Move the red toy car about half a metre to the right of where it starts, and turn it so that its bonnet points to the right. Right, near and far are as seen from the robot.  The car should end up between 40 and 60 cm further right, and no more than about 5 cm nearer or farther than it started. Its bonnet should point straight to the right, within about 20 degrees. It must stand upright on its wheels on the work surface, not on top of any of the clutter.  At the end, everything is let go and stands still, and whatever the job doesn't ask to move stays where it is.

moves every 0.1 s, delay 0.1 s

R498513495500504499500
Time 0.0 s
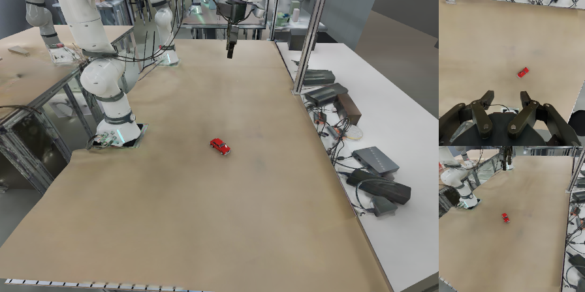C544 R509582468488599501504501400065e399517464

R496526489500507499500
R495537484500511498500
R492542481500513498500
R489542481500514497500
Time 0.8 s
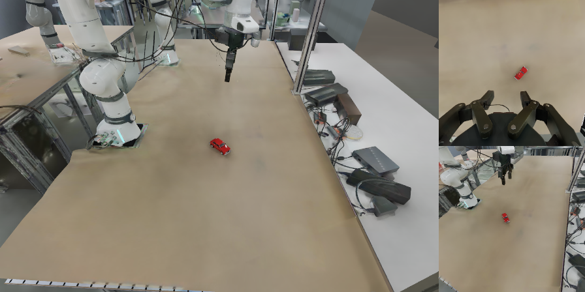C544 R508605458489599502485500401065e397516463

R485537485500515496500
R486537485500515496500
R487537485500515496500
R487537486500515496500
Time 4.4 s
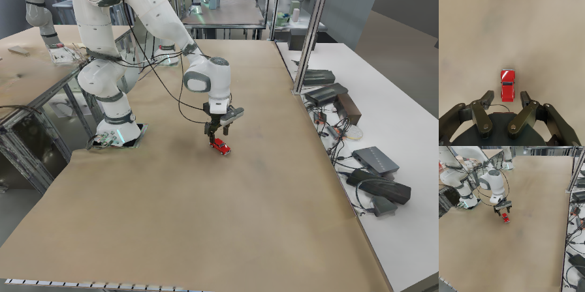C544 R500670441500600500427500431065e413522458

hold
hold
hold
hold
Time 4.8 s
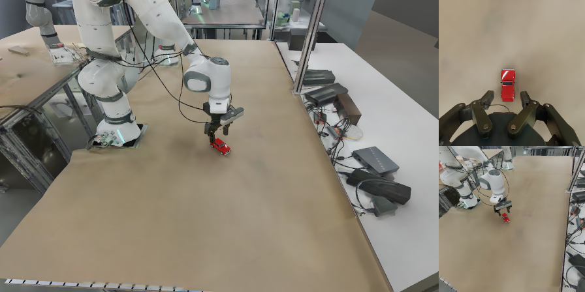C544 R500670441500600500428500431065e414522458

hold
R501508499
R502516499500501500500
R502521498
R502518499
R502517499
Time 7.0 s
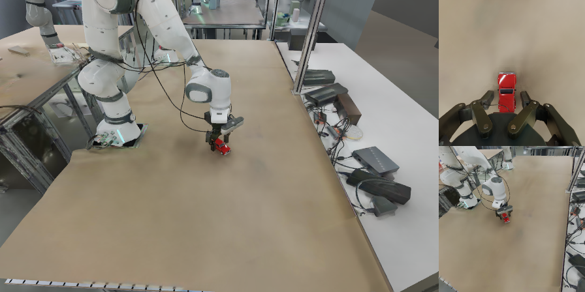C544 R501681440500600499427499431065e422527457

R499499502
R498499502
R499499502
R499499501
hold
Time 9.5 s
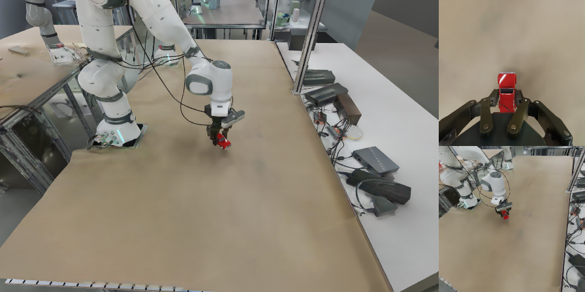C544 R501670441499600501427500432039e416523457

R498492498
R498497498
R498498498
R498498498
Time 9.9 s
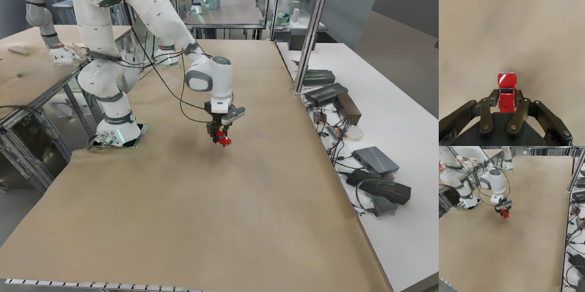C544 R501669441499600501427500432039e414522458

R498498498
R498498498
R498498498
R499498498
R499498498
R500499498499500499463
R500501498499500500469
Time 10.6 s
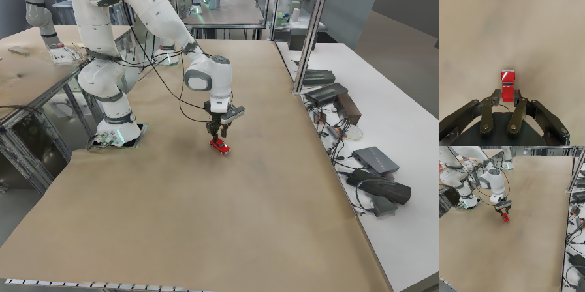C544 R500668441500600501426500432025e413521458

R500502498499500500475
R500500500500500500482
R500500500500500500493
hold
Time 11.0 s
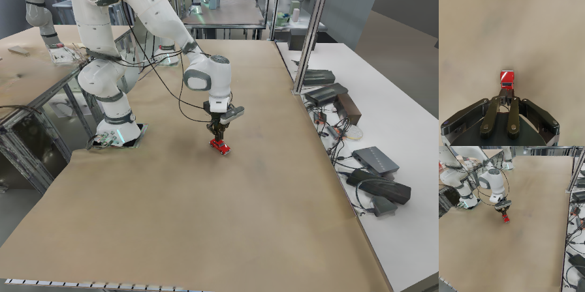C544 R500668440500600500427500432000e412521458

hold
R500500500500500500540
R500500501500500500540
R500500501500500500540
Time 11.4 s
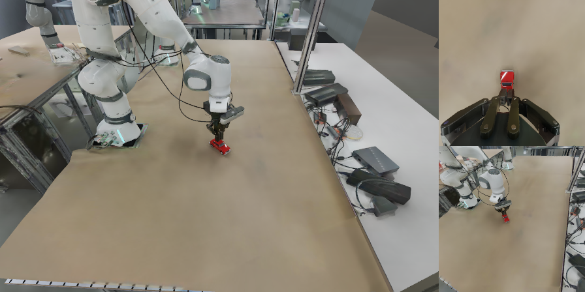C544 R500668440499600500427500432009e412521458

R501500501500500500540
R501500500500500500540
R501500500500500500538
R500500500500500500529
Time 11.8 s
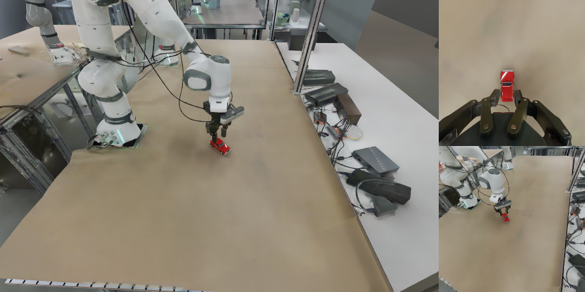C544 R500668440499600500427500432044e412521458

R500500500500500500520
R501500500500500500511
hold
hold
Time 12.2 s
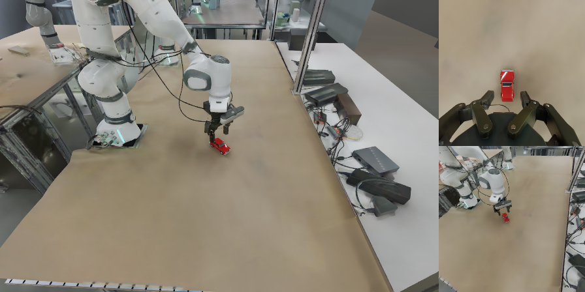C544 R500668440499600500427500432064e413521458

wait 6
R501510501
R501519502
R502526503
R501525503
R502527502
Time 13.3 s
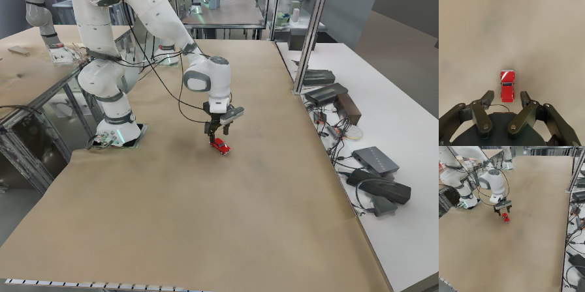C544 R500670441500600500427500432064e414522458

R502525501
R503524501
R503523501
R503521501
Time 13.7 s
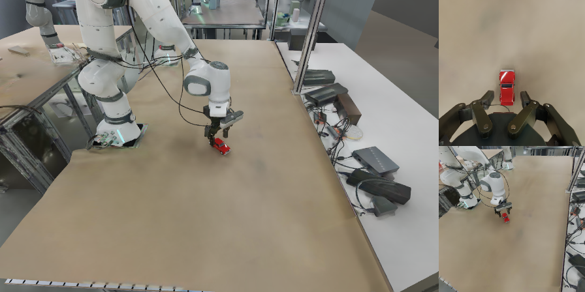C544 R500675441500600500427500432064e417523458

R503521501
R503520502501500500500
R503519502
R503516502
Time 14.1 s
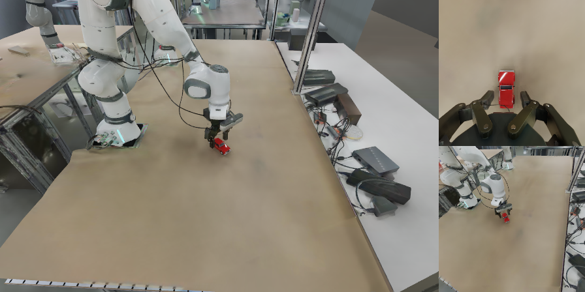C544 R500677441500600499427500432064e419525457

R503514502
R503512502
R503511502
R503510502
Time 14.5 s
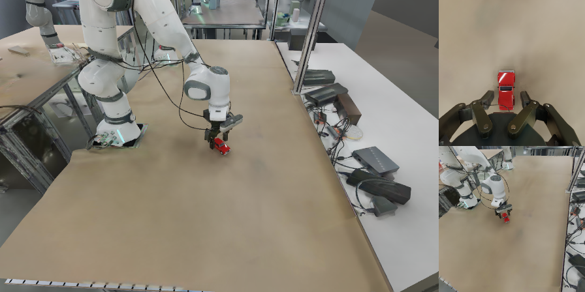C544 R499679441500600499427500431064e420525457

R503510502
R503510502
R504507502
R504504502
R503501502
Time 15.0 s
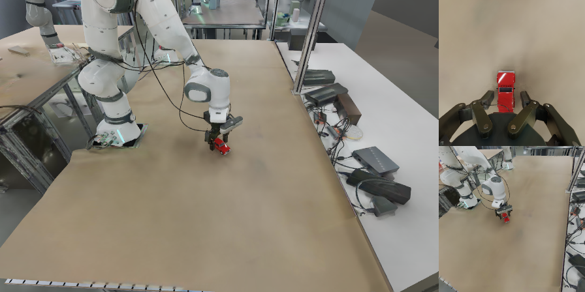C544 R500681441500600499427499432064e422526457

R502499501
R500498500
R499498499
R498498499
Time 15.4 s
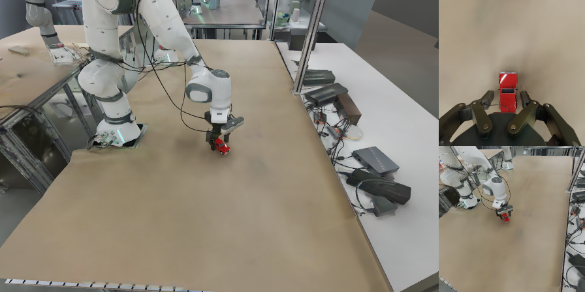C544 R501681441500600500427500432065e423527457

R498498500
R498498501
R498498501
R498498501
R498498500
R498498500
R498498500500500500460
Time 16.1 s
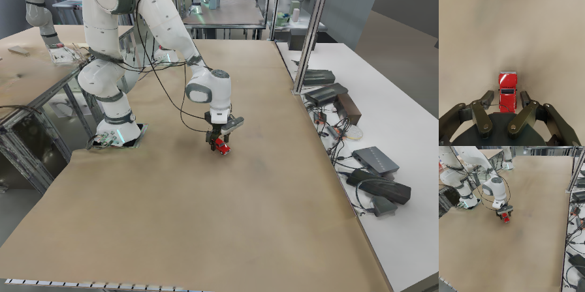C544 R501681441500600500427500432065e423527457

R498498500500500500460
R498498500500500500460
R498498500500500500460
R498498500500500500460
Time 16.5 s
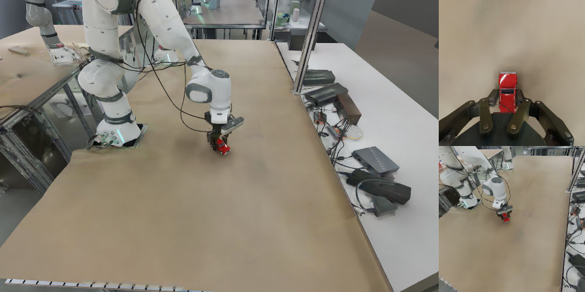C544 R501681441500600500427500432039e423527457

R498498500500500500462
R498498500500500500462
R498498500500500500462
R498498500
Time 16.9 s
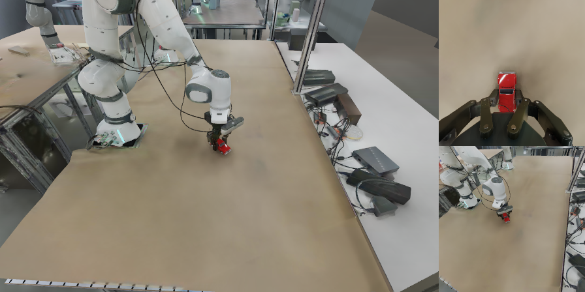C544 R501681441500600500427500431039e423527457

hold
hold
hold
R500489500
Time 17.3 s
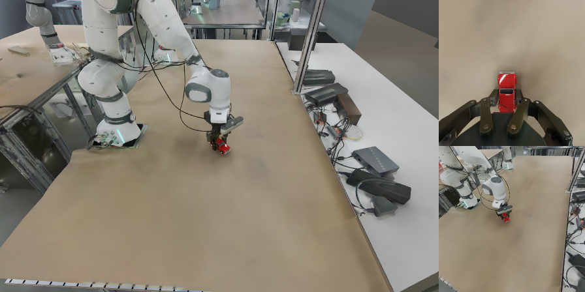C544 R500681441500600500427500431039e421526457

R500478500
R501469500
R501464500
R501469499
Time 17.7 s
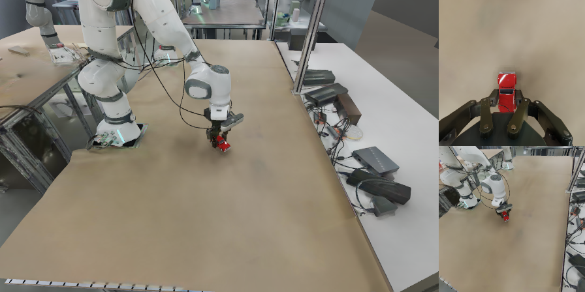C544 R500674442500600501427501432039e418524457

R500477499
R499489498
R499497498
R500502497
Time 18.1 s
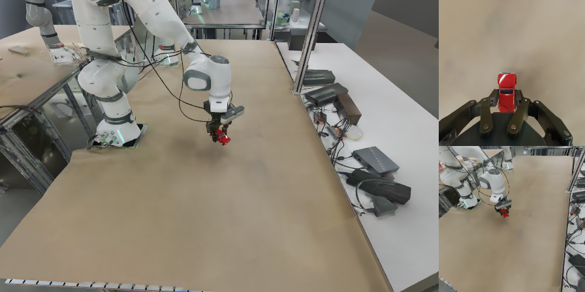C544 R500668442500600501427501432039e413521458

R500503497
R501502497
R502502497
R502502497
R502502497
R502502498
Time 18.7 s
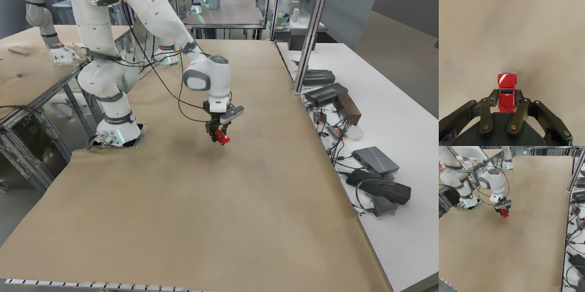C544 R500668442500600501427501432039e412521458

R502502498
R503502499
R503502499
R503502499
R503502499
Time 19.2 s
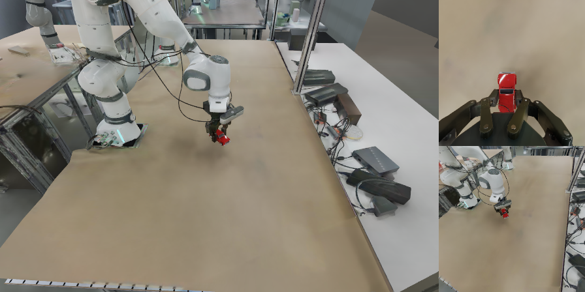C544 R500668441500600501427501431039e412521458

R503502499
R503502499
R502502499
R502502499
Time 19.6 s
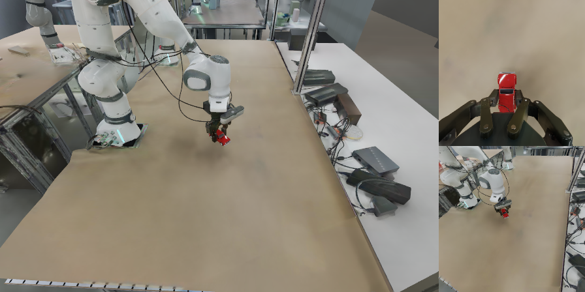C544 R500668441500600501428500431039e413521458

hold
hold
hold
hold
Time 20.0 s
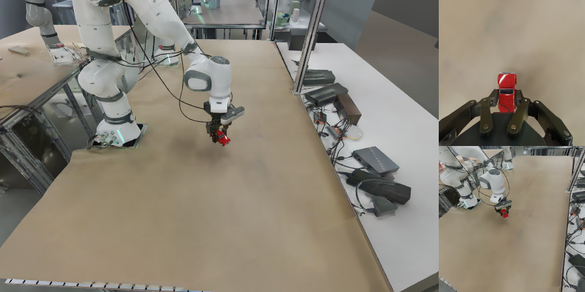C544 R500669441500600500427500431039e413522458

R499498486500502500490
R499496471500505500490
R498495458500507500490
R497495451500508500490
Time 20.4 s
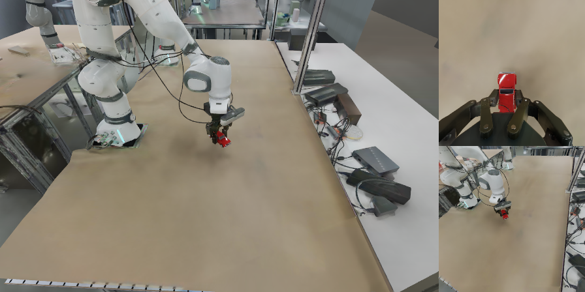C544 R501668435501600500424500435039e413522457

R496496450501508501490
R496497451501507501490
R496497453502507502490
R497498454502506501490
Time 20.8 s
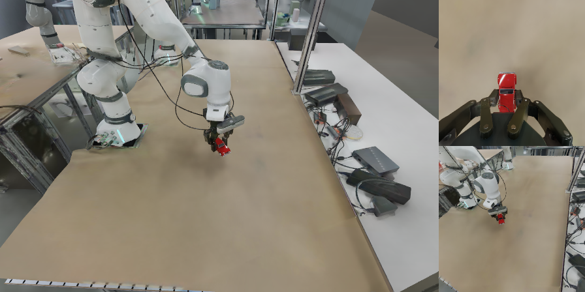C544 R500667419501600498418500443039e414522454

R497498454502506501490
R497498455503506501490
R497498456503507501490
R498498456504507501490
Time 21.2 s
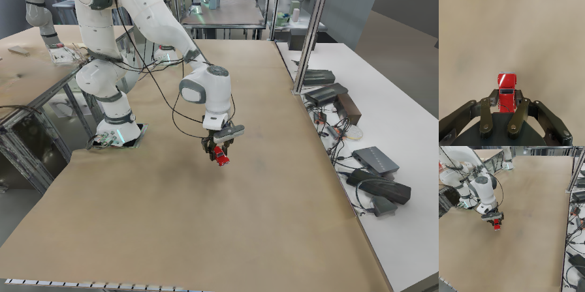C544 R499666404500600496413499451039e416524450

R499499457504507500490
R500499458505507500490
R500500459505507500490
R501500459505507499490
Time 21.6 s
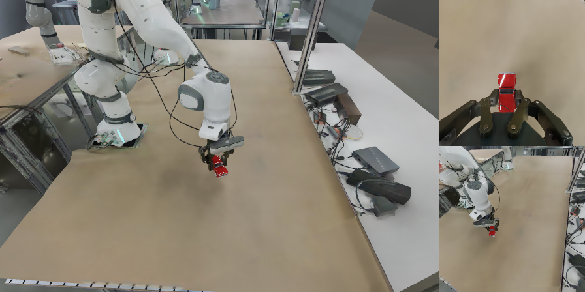C544 R497665389499600496409497459039e418526446

R502501459505507499490
R502501459505507499490
R502501458506507499490
R503501458506508499490
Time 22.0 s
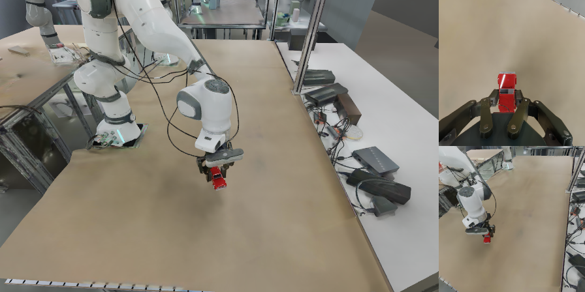C544 R496665374499600495406497467039e422529441

R503501458506508498490
R504502458505507498490
R504503458505507498490
R504503458505507498490
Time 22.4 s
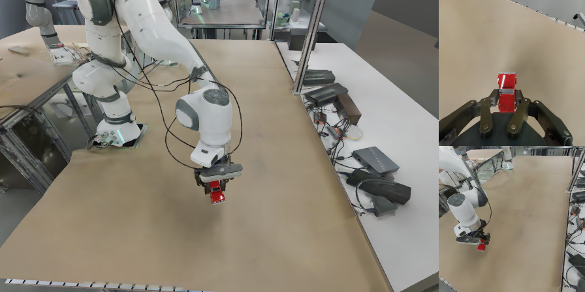C544 R496665360498600495403497476039e425534436

R505504458505507497490
R505504457505507497490
R505505457506507497490
R506505457506507497490
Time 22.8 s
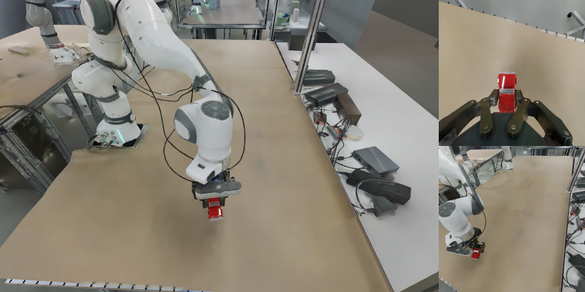C544 R495665345497600495401497485039e428540430

R506507456505508497490
R507508456505508497490
R507511456505508497490
R508513457505509496490
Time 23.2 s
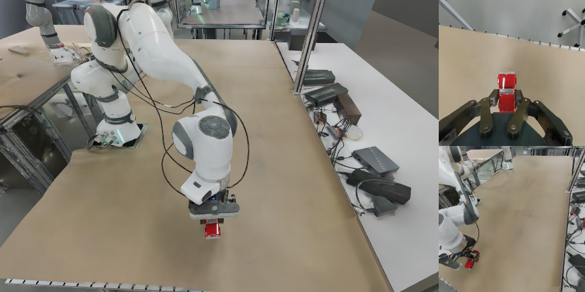C544 R494667331497600496400496493039e431548422

R508511470505507496490
R508514475505506496490
R509515480505506496490
R509515482505507496490
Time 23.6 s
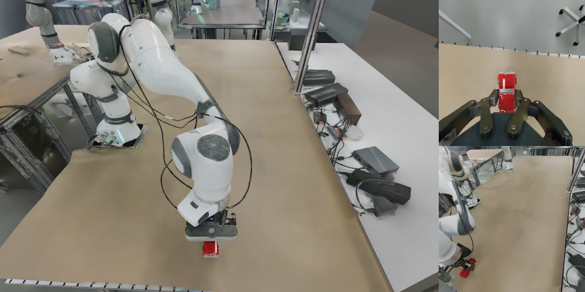C544 R493671321496600496400496498039e433556416

R509511487505505496490
R508512492505504496490
R508512496505503495490
R507512499505503495490
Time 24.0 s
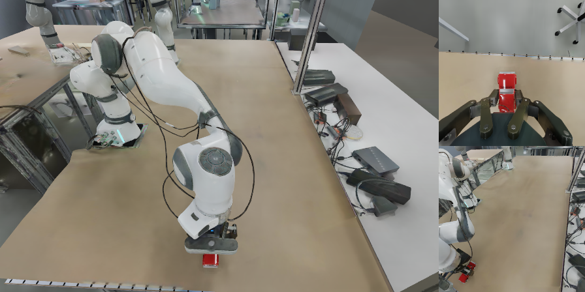C544 R494675316496600496400496501039e434562413

R506511500505503495490
R506510500505503495490
R507509500504502495490
R507509500504502495490
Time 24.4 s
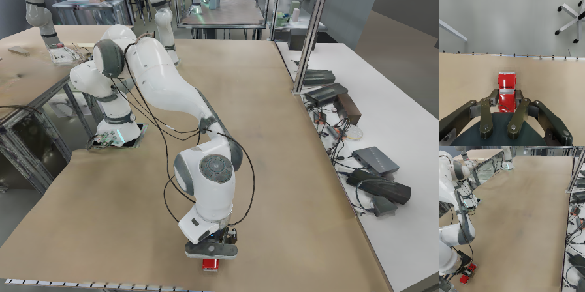C544 R494679316495600497400495502039e435565412

R507509499504502495490
R507506500504502494490
R507504500504502494490
R507501500504502494490
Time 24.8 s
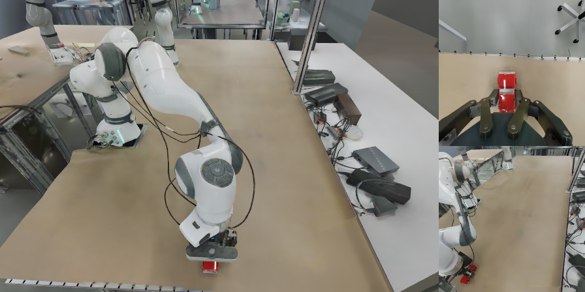C544 R493681315495600497400495502039e435567411

R507500501504502494490
R507500502504502494490
R507500502504502494490
R506500502504501495490
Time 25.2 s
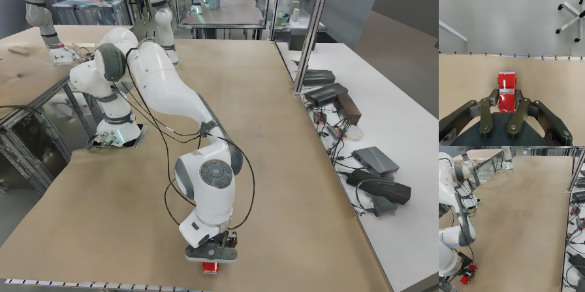C544 R494681315497600498400497504039e435567411

R505500501503500496490
R503501502502499498490
R501500502
R501500503
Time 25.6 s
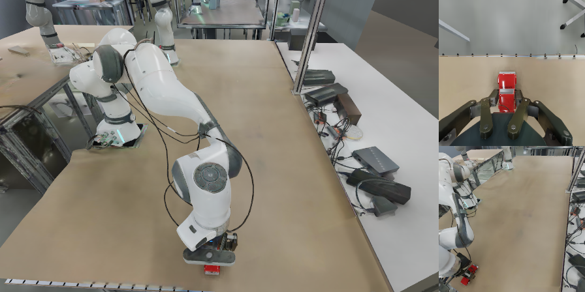C544 R495681315500600500400500505039e434567410

R500500503
R500499502
hold
hold
